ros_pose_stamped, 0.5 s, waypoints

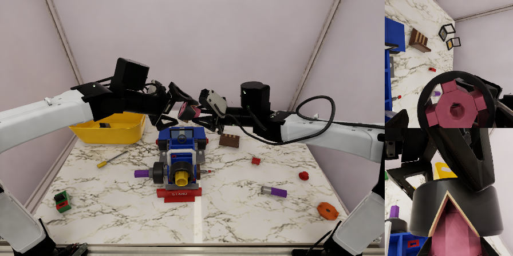R 336 -19 280, 34 92 -20, 90 -25 37, 39. L 328 32 303, 44 -77 -47, 5 -50 87, 93. Camera -161 -1 647, 76 0 -65, 0 -100 1
right_pose: {position: {x: 0.3356, y: -0.0189, z: 0.2799}, orientation: {x: -0.542, y: -0.555, z: -0.578, w: 0.254}}
right_gripper: {position: 0.0390}
left_pose: {position: {x: 0.3278, y: 0.0319, z: 0.3034}, orientation: {x: 0.845, y: 0.135, z: 0.183, w: 0.483}}
left_gripper: {position: 0.0931}

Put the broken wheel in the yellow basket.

right_pose: {position: {x: 0.3351, y: -0.0192, z: 0.2791}, orientation: {x: -0.543, y: -0.556, z: -0.577, w: 0.251}}
right_gripper: {position: 0.0000}
left_pose: {position: {x: 0.3363, y: 0.0183, z: 0.3007}, orientation: {x: 0.842, y: 0.126, z: 0.193, w: 0.488}}
left_gripper: {position: 0.0937}
